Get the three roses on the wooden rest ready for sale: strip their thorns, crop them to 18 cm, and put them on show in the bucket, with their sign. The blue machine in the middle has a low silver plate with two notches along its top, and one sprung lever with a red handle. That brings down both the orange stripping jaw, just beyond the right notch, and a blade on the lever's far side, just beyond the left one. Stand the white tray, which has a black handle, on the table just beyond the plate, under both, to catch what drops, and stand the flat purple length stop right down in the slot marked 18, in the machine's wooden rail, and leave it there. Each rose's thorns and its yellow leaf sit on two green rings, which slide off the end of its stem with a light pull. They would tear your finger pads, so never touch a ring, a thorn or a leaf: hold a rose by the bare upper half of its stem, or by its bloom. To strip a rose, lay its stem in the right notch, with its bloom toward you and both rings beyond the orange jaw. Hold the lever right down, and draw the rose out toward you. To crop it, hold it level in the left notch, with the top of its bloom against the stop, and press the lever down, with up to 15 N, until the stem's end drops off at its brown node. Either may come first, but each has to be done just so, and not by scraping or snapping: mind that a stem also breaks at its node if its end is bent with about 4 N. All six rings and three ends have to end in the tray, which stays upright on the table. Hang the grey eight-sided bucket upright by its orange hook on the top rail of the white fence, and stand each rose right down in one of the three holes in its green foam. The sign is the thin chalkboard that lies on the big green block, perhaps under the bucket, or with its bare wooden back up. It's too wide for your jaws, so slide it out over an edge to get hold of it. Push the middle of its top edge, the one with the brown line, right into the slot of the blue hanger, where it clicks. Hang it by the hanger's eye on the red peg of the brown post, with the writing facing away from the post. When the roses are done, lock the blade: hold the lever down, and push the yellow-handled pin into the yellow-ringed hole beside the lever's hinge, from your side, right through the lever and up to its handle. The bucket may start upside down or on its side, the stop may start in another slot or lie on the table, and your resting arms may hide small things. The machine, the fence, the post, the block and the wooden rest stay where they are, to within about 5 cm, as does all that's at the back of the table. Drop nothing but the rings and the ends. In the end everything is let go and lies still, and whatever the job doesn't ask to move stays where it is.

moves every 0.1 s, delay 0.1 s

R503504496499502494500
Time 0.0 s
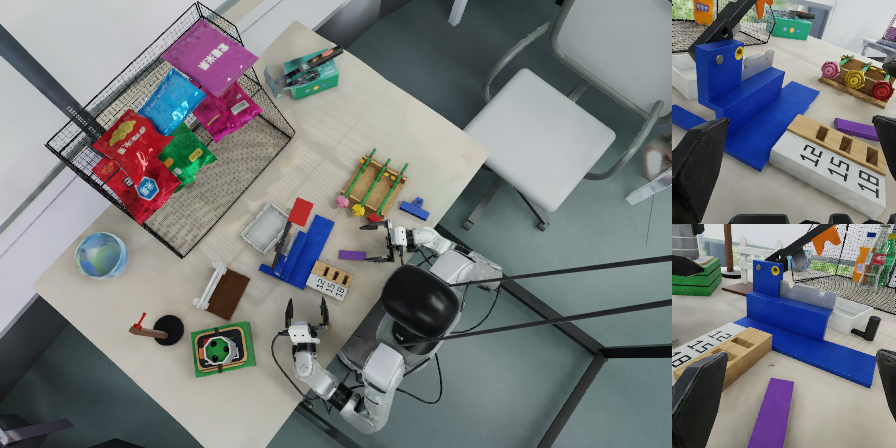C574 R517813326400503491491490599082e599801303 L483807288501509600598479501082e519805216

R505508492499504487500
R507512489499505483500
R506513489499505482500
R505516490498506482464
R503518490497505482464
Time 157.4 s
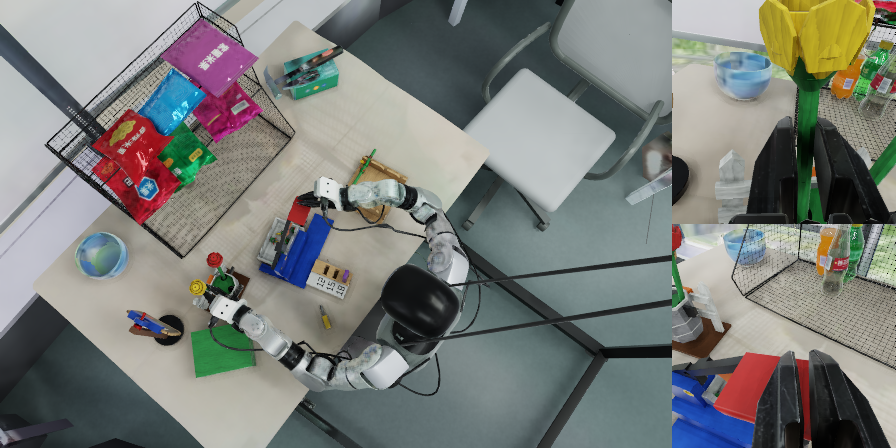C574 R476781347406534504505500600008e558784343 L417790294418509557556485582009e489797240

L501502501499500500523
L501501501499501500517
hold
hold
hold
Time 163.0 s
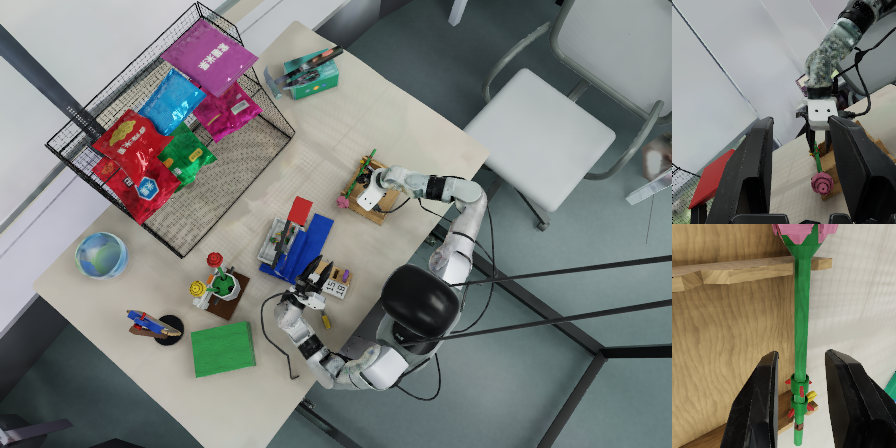C574 R516821374452583529429444542025e581770344 L497784307557473577573559466030e497805241

R491515508
R493510506
R495505504
R495503502
R496500500501500501475
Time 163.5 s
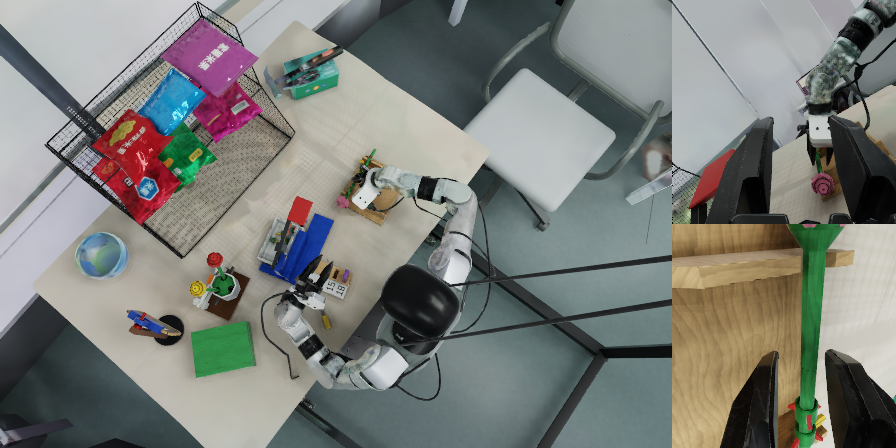C574 R514827377453583530428445543025e577775345 L497784307557473577574559466030e497805241

R496499499500500501475
R497499498500500501487
R498500498499500500492
R498500498499500500492
R498500498499500500492
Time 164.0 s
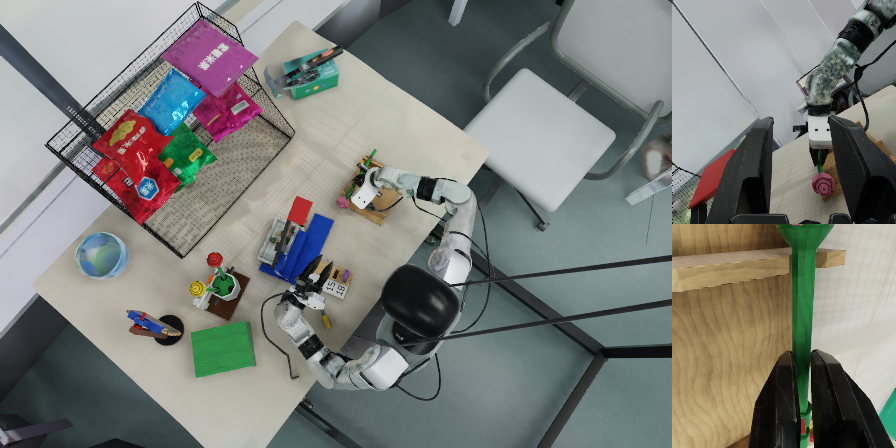C574 R514826378453583531429444542009e577775345 L497784307557473577574559466030e497805241

R498490498
R499480498
R496465491497497503492
R492453486495495506492
R487458474491492509492
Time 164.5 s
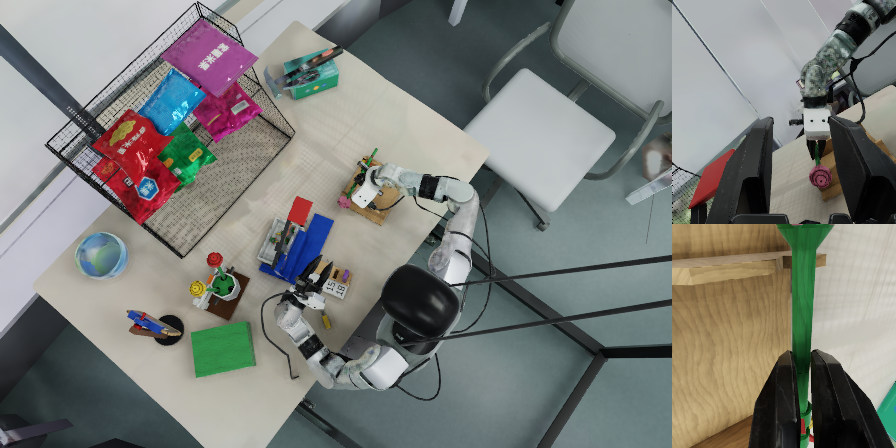C574 R514818375452584527428445543009e578772345 L497784307557473577574558466030e497805241

R484467465488489510492
R487479472490491508492
R489482473490491508492
R489482470488490510492
R488479466486488511492
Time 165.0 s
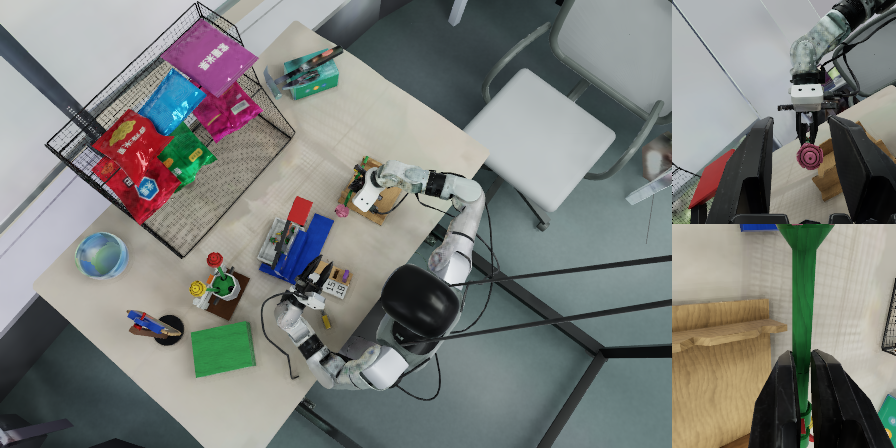C574 R509809362441581506428445542009e580768344 L497784307557473577574558466030e497805241

R487478466485487512492
R488478467485487512492
R488480468484487512492
R489480467484487512492
R489479466484487512492
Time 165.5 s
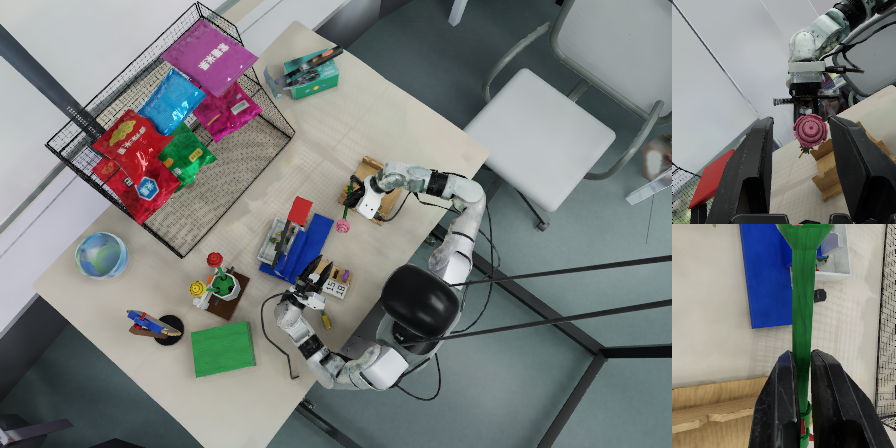C574 R505802347432569476428443540009e580769344 L497784307557473577574558466030e497805241

R489478464485487511492
R489477462485487511492
R489476460485487511492
R489475461485487512492
R492481473489491509492
